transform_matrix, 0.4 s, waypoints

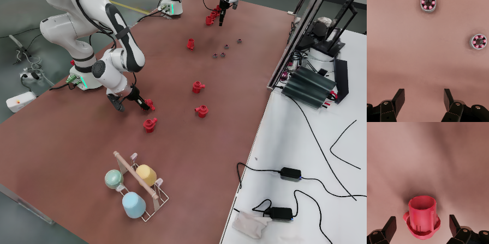R 382 -549 45, 20 41 -89, -90 44 0, 84. L 477 385 120, 3 2 -100, 19 -98 -1, 60. Camera 853 -1126 859, -22 56 -80, 89 44 6
right matrix: -0.392 -0.898 0.201 0.382 -0.800 0.441 0.406 -0.549 -0.453 -0.001 -0.891 0.045; gripper: 0.084
left matrix: 0.982 0.187 0.025 0.477 0.187 -0.982 0.018 0.385 0.028 -0.013 -1.000 0.120; gripper: 0.060

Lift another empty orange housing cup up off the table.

right matrix: -0.401 -0.896 0.190 0.384 -0.809 0.444 0.384 -0.551 -0.429 0.001 -0.903 0.033; gripper: 0.085
left matrix: 0.979 0.202 -0.002 0.537 0.202 -0.979 0.034 0.329 0.005 -0.034 -0.999 0.118
